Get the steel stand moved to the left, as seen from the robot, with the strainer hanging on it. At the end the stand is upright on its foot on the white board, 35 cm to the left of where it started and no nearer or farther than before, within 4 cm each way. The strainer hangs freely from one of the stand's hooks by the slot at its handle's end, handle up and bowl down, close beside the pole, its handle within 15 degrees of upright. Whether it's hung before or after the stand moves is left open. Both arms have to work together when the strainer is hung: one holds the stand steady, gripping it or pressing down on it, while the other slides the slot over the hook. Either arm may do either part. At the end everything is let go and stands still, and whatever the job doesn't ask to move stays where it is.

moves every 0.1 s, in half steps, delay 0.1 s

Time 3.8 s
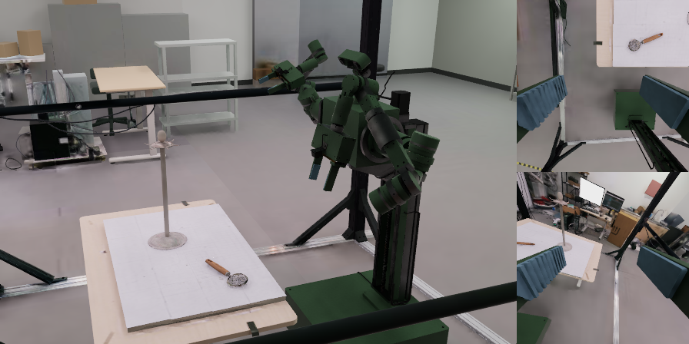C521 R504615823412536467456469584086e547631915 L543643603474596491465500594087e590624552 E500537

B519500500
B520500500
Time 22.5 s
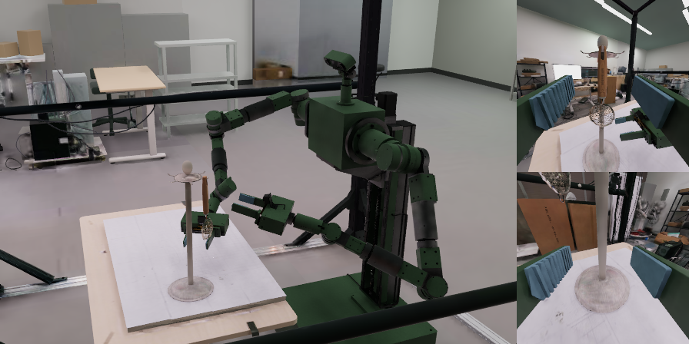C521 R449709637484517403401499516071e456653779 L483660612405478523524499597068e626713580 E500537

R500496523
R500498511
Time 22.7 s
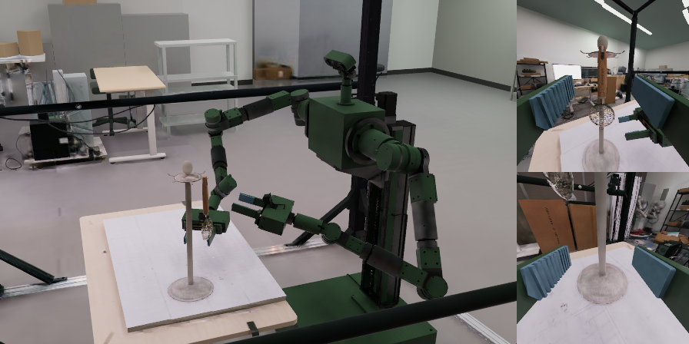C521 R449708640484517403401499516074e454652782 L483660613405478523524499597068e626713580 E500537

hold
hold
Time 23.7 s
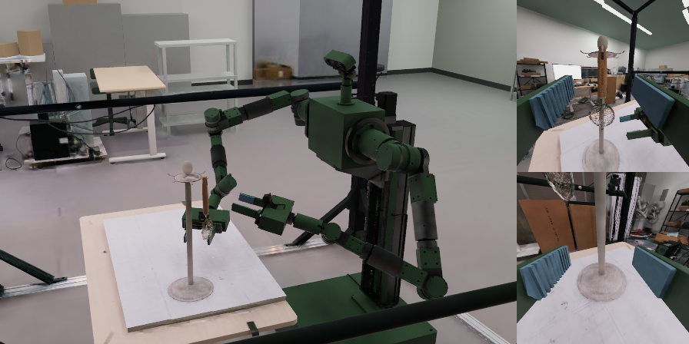C521 R449708641484517403401499516074e454651783 L483660613405478523524499597068e626713580 E500537

hold
hold
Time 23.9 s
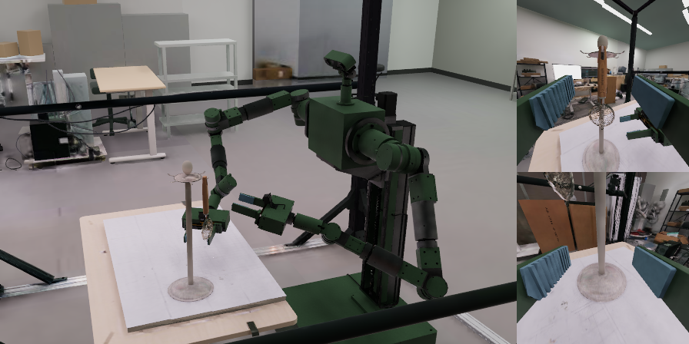C521 R449708641484517403401499516074e454651783 L483660613405478523524499597068e626713580 E500537

hold
hold
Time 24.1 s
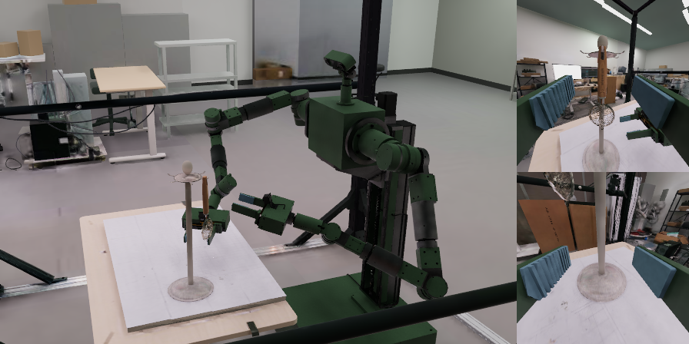C521 R449708641484517403401499516074e454651783 L483660613405478523524499597068e626713580 E500537

done
